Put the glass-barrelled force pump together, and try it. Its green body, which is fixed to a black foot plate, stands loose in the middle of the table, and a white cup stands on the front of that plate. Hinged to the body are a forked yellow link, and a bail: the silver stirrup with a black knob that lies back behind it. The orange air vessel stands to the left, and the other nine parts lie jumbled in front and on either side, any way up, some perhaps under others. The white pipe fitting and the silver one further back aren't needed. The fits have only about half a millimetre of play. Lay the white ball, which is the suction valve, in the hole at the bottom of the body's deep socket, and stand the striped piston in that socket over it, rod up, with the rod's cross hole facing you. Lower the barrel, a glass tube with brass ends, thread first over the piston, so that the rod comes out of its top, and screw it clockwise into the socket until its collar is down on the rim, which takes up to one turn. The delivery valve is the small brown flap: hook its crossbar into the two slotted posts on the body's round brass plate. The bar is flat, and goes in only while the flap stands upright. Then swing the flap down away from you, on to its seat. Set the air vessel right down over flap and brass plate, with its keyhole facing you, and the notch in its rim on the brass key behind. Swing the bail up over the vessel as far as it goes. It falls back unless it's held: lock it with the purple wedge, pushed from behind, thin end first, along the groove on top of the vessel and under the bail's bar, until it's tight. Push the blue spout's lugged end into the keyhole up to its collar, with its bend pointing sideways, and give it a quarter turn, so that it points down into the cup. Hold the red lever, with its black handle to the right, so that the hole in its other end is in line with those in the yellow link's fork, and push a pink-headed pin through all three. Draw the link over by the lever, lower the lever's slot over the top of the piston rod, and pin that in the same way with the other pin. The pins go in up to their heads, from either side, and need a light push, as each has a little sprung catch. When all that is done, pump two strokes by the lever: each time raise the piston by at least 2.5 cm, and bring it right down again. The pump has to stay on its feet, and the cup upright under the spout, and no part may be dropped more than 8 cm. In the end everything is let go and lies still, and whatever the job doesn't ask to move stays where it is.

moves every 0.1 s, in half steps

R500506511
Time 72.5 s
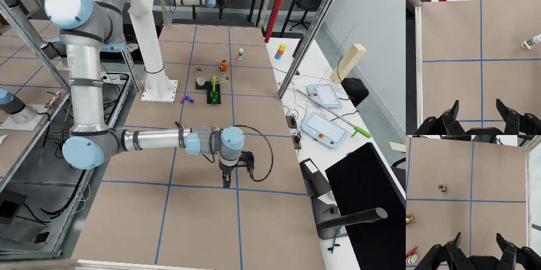C556 R524695322503600492494493400088 L540691738500600504493504400087

R500520540500496506500
R498544589499490510500
R489570643498482518500
R475596699498476525500
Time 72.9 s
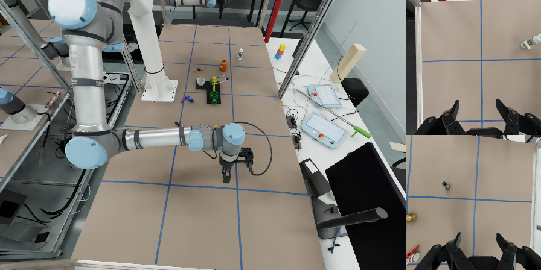C556 R524699331499600492498492400088 L540691738500600504493504400087

R453620749496470530500
R456598707498476525500
R429608734497472527500
R396614754497470531500
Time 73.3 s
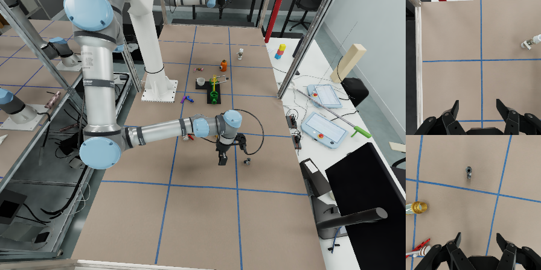C556 R518713358489599490510491401088 L540691738500600504493504400087

R409590706498474525500
R375598729499470527500
R404568667499478521500
R367576693500474523500
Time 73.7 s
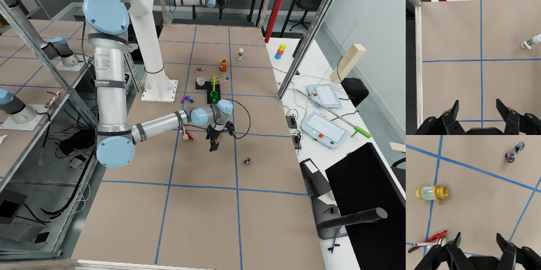C556 R506724384479597488522492403088 L540691738500600504493504400087

R334576708499472527500
R359560668501476522500
R333558676499474525500
R321548668500474523500
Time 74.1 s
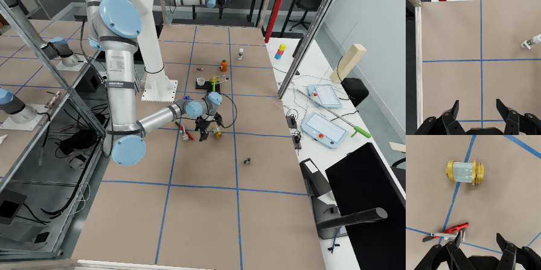C556 R488732406471594485533495406088 L540691738500600504493504400087

R313542660499474525500
R324532641501478522500
R360520607500482517500
R405510570502488511500
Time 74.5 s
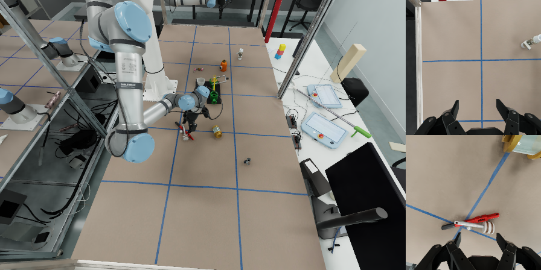C556 R467737423464591482542499409088 L540691738500600504493504400087

R445504540502494507500
R471502522
R486500510
R494500506
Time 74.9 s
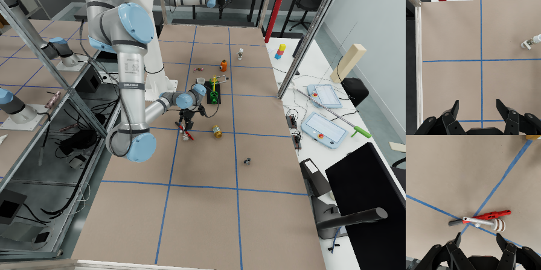C556 R462737427462591481544500410088 L540691738500600504493504400087

R497500503
hold
hold
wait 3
R497506497500500500460
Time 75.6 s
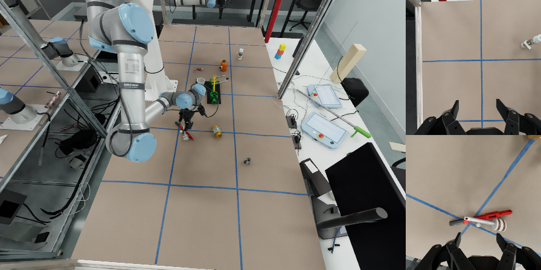C556 R462737427462591482544500410088 L540691738500600504493504400087

R494514494500500500460
R491522490500500500460
R488528487
R486534486498500499460
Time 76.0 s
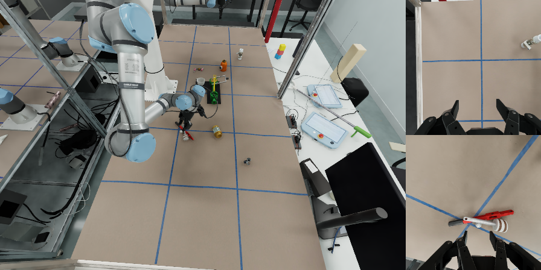C556 R461739426462591482544501410054 L540691738500600504493504400087

R484538486498500499470
R483542488498500499482
R483544488498500499482
R483544488500500500495
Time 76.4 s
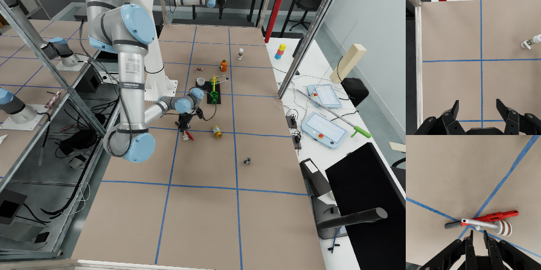C556 R459744425462591482544500410030 L540691738500600504493504400087

R487534489
R490524492
R496514494
R497508497
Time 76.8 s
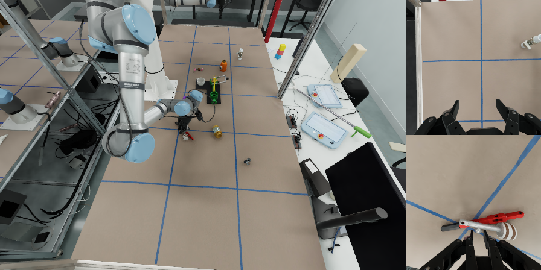C556 R458747424462591482544501410029 L540691738500600504493504400087

R499506497
R499504497
hold
hold
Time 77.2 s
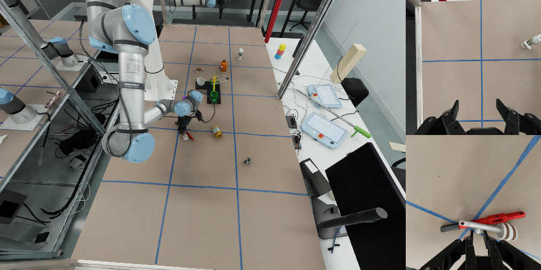C556 R457747424462591482544500410029 L540691738500600504493504400087

hold
R500500500500500500471
R500500500500500500471
R500498500500500500471
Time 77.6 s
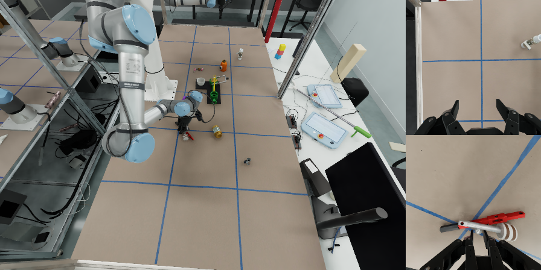C556 R457747424462591482544500410029 L540691738500600504493504400087

hold
R500498500500500500482
R502498501500500500482
R502498501500500500482
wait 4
R501488503
R499476502
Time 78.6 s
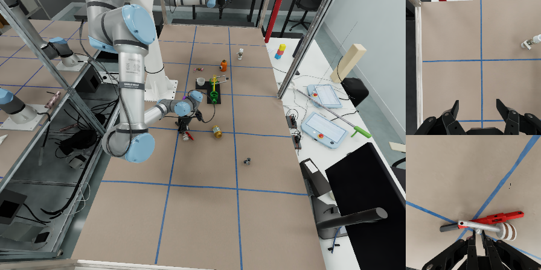C556 R458747424462591482544500410019 L540691738500600504493504400087

R499472502
R498466499
R497462497
R497458497
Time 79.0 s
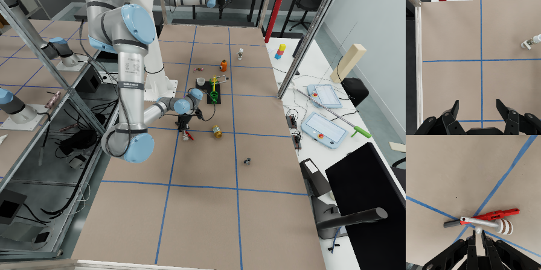C556 R458743424462591482544500410019 L540691738500600504493504400087

R497454497
R499456497
R499456497
R499456497
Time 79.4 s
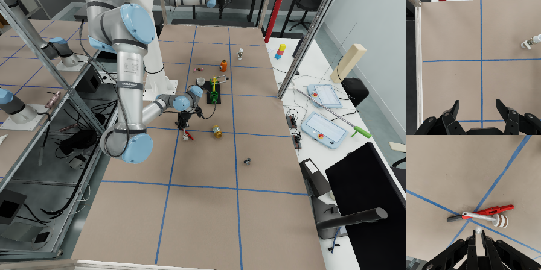C556 R458737424462591482544500410019 L540691738500600504493504400087

R499454497
R497452497
R497456497
R497468497
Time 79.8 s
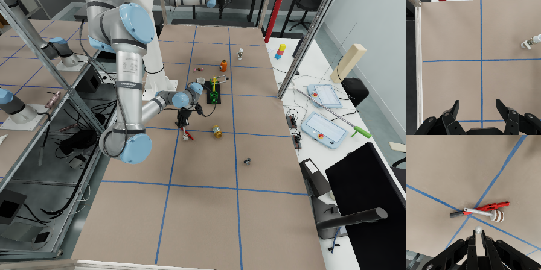C556 R458732424462591482544500410019 L540691738500600504493504400087

R497480497
R499488497
R499494497
hold
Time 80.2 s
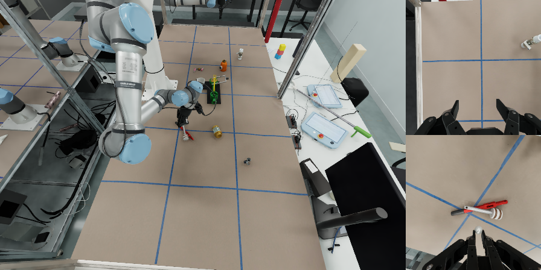C556 R458730424462591482544500410019 L540691738500600504493504400087

hold
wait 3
R509508510501496498490
R538520541506490496490
R579534588512480490490
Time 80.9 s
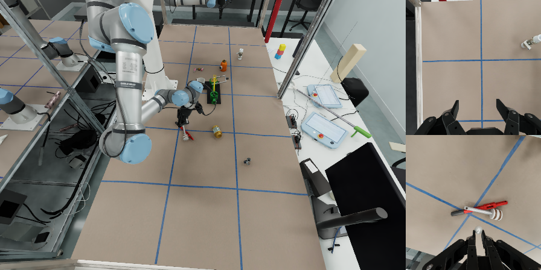C556 R459730425463591482545501411019 L540691738500600504493504400087

R628544648519470483490
R675544707526460475490
R649532677522466480490
R674520715524460475490
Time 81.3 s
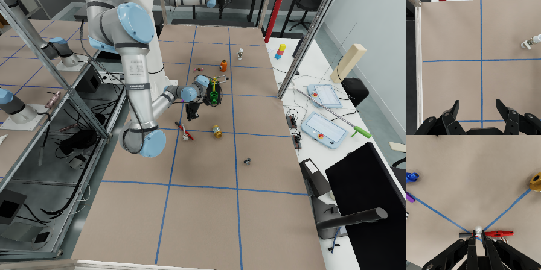C556 R476736445472595485557504418019 L540691738500600504493504400087

R629508663517470481490
R654494706521464476490
R675474741523460472490
R644474702519466477490
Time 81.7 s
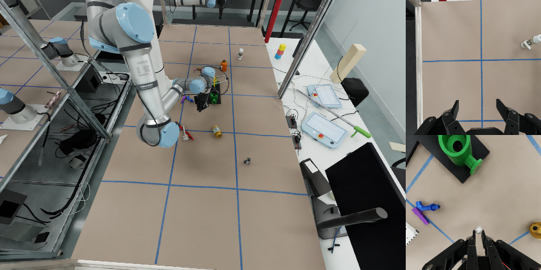C556 R494736469483598491569505428019 L540691738500600504493504400087

R655454725520464473490
R611460665513474481490
R615446677514472479490
R607440670514474479490
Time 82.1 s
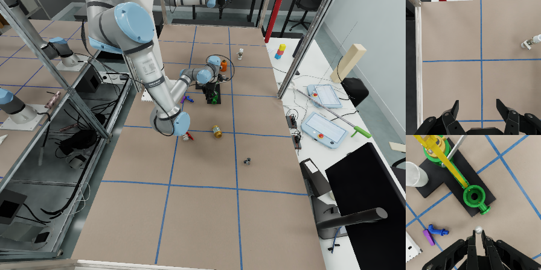C556 R508732489492600495577503437019 L540691738500600504493504400087

R592444646511478483490
R566456606509484486490
R542470566505490491490
R523482536504494495490
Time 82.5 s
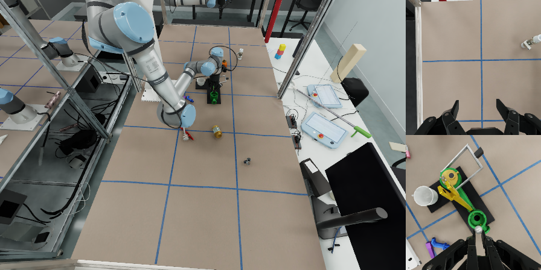C556 R518726505499600499583501444019 L540691738500600504493504400087

R512490519
R507494511
R504496506
R503496503
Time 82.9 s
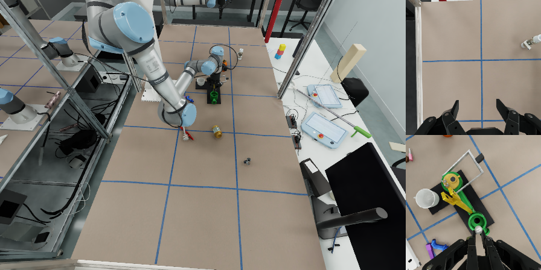C556 R519725507500600500583500445019 L540691738500600504493504400087

hold
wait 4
R498514499
R498526499
R498538499
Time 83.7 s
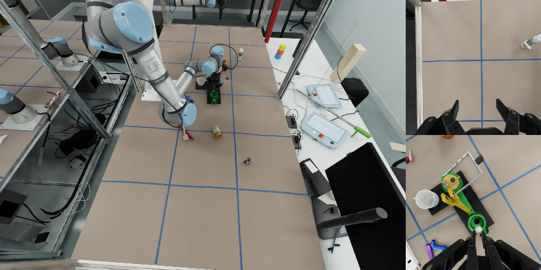C556 R519725507500600500583500445019 L540691738500600504493504400087

R498536499
R496540499
R496542501
R496544501
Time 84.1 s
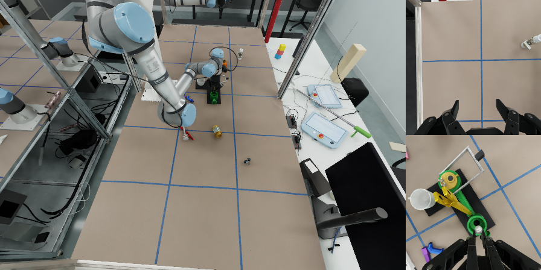C556 R519730508500600500583500445019 L540691738500600504493504400087

R496538501
R496536499
R496536499
R496528499499500502514
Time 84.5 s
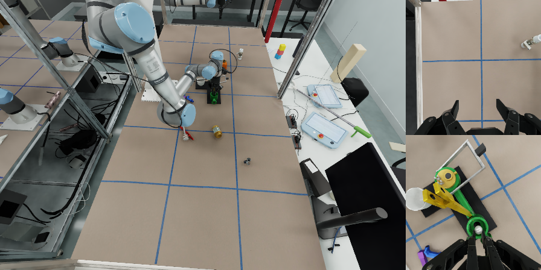C556 R519733508500600500583500445019 L540691738500600504493504400087

R496522499499500502513
R496514499499500502513
R494510500500500500513
R494506500500500500506
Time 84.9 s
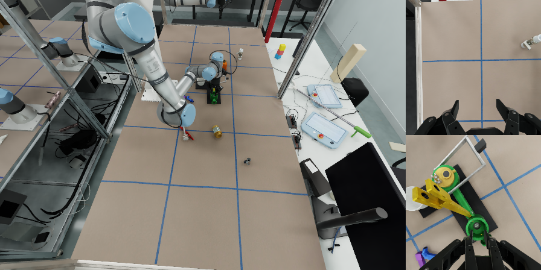C556 R519735508500600500583500445032 L540691738500600504493504400087

R496504501
R496504499
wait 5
R500488500
R500476500
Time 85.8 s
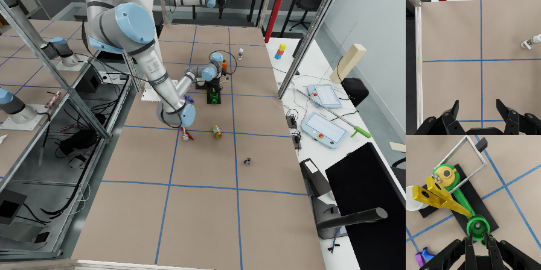C556 R519736508500600500583500445032 L540691738500600504493504400087

R500474500
R500464500
R504458499
R504450499
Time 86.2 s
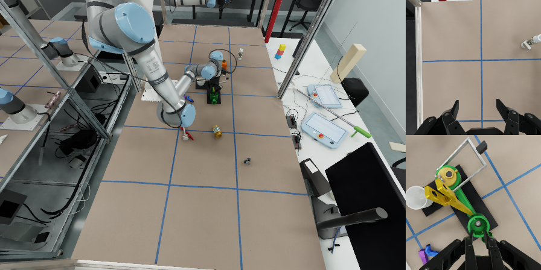C556 R518733507500600500583500445032 L540691738500600504493504400087

R506450502
R506460502
R506470502
R504480501
